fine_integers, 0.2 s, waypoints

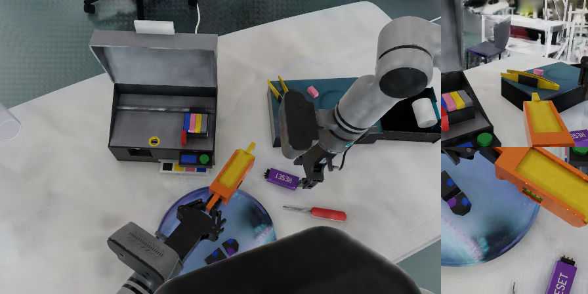R 267 -221 105, 1 15 -99, 95 -32 -4, 43. L 264 -34 109, 55 -75 -37, -79 -61 5, 10. Camera 101 10 725, 40 -14 -91, -34 -94 0
26691,-22143,10480,-24502,-17583,-1428,4269,26360,-3352,10887,20231,-9492,13338,989

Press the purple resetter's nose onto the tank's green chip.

26635,-22420,9779,-25430,-16761,-1154,4340,26355,-3271,10688,20360,-9360,13345,0
